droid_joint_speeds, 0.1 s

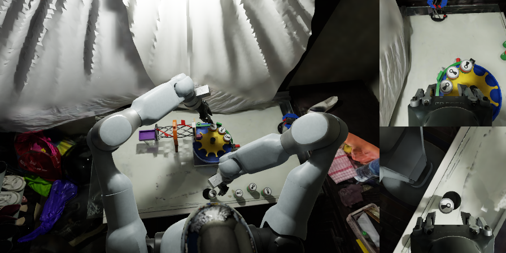R joints -119 -72 60 130 61 -20 -20, 241 -92 99, -8 14 -99, 87 50 0, 53. L joints -49 -78 100 -68 -83 26 51, 553 -101 263, 0 -48 -88, -100 1 0, 46. Camera 14 46 1230, 46 -3 -89, -8 -100 0

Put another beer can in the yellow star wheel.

[-0.07, 0.00, -0.01, 0.01, -0.13, 0.03, 0.05, 0.48, 0.00, 0.00, 0.00, 0.00, 0.00, 0.00, 0.00, 0.56]
